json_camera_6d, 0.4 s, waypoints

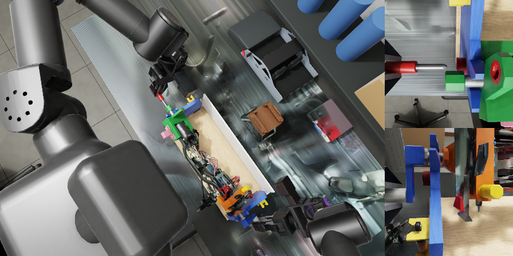R 215 308 872, -65 34 68, 62 -28 73, 19. L -123 -130 950, -33 48 81, -74 40 -54, 16. Camera 1026, 0 -19 -98
{"right": {"position": [0.215, 0.308, 0.872], "rotation": [-0.439, -0.898, 0.029, 0.623, -0.281, 0.730], "gripper": 0.019}, "left": {"position": [-0.123, -0.130, 0.950], "rotation": [0.587, 0.777, -0.226, -0.740, 0.402, -0.538], "gripper": 0.016}}

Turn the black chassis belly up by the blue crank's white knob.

{"right": {"position": [0.193, 0.327, 0.882], "rotation": [-0.438, -0.898, 0.033, 0.622, -0.276, 0.733], "gripper": 0.000}, "left": {"position": [-0.122, -0.131, 0.950], "rotation": [0.587, 0.777, -0.226, -0.740, 0.402, -0.539], "gripper": 0.000}}
